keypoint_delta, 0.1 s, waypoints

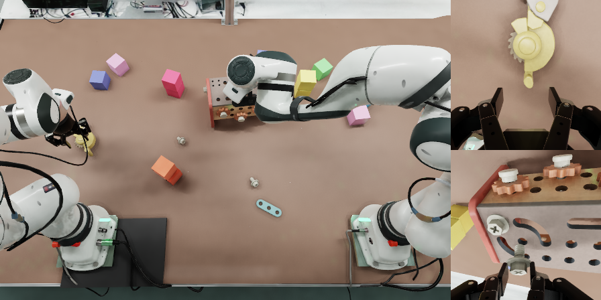R 99 840 591, 18 84 52, -98 21 -1, 31. L -555 933 378, -4 99 -13, 86 10 50, 63. Camera 1040, 0 94 35, 100 0 0

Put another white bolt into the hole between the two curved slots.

R502500499469507499530494499 L500500500497499499505501503
